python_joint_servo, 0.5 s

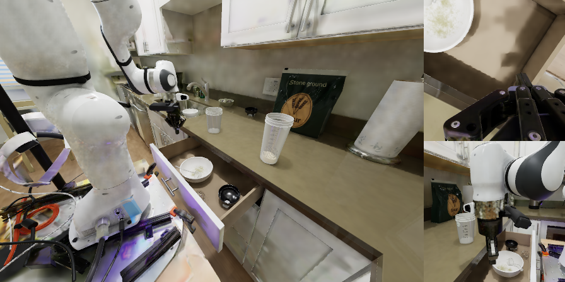R joints 17 -5 21 -153 -6 145 16, 321 231 512, -2 -11 -99, -47 88 -9, 1. Camera 35 -418 855, 55 66 -51, 77 -64 0
arm.servo_j([0.290, -0.079, 0.368, -2.673, -0.105, 2.535, 0.284])
arm.gripper.move(0.001)

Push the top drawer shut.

arm.servo_j([0.392, -0.088, 0.591, -2.707, -0.478, 2.381, 0.931])
arm.gripper.move(0.002)
